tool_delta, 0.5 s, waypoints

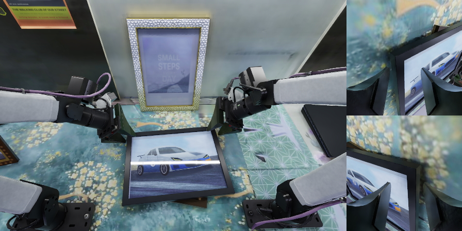R 157 502 345, -54 81 23, 84 55 3, 51. L -154 503 315, 60 75 28, 77 -64 7, 50. Camera 548, 1 78 63, 100 -1 0

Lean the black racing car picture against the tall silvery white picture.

R498484506504500499499 L503510505499502500499
